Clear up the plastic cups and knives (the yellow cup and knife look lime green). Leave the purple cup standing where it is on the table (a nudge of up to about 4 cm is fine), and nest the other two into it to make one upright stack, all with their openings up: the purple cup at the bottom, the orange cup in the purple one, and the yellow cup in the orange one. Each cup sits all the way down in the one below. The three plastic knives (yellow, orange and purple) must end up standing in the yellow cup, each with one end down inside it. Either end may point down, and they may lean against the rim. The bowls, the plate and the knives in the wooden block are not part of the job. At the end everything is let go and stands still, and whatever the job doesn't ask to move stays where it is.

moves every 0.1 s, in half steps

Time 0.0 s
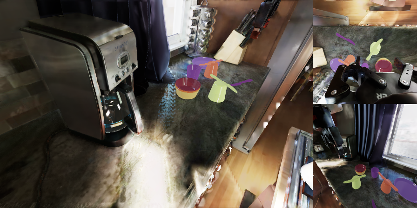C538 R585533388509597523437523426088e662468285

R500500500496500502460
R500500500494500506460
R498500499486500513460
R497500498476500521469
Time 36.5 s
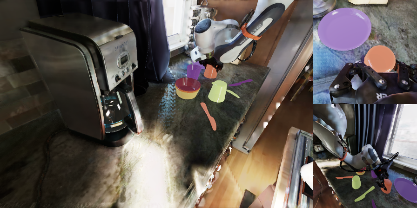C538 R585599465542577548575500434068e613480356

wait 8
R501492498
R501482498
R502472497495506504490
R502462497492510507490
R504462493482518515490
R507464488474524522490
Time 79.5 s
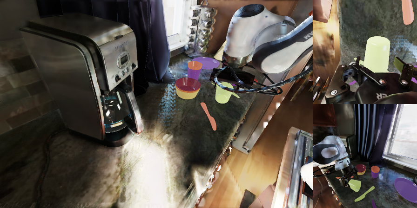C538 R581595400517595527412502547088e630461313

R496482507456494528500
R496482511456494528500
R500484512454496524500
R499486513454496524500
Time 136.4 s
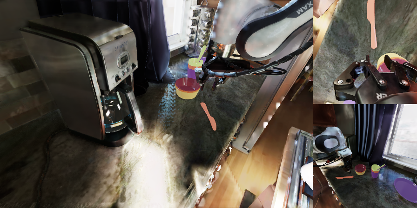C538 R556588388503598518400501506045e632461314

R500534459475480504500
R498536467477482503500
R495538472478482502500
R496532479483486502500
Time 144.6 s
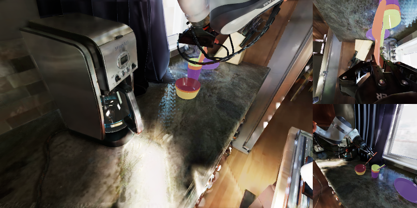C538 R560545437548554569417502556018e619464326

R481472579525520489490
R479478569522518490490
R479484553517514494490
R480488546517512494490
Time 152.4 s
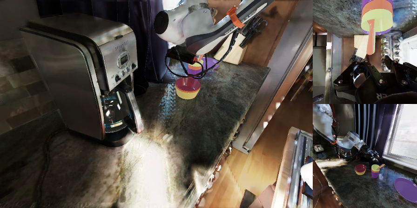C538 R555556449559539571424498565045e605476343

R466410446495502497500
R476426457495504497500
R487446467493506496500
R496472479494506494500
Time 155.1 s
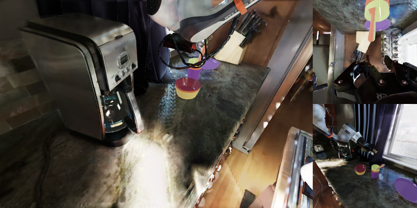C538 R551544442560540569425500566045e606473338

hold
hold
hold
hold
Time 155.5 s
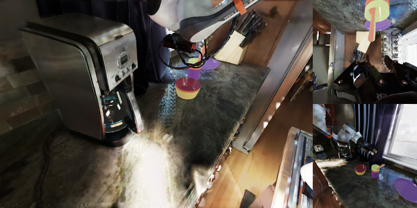C538 R551544442560540569425500566045e606473339

done
